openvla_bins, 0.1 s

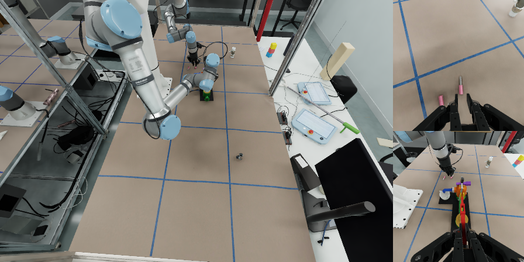R 86 -377 1235, -1 5 100, 100 0 1, 12. L -15 -628 1588, 10 35 93, 90 36 -23, 26. Camera 1009, 1 -56 -83

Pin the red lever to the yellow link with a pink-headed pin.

128 128 128 128 128 128 0 128 130 132 128 128 128 76
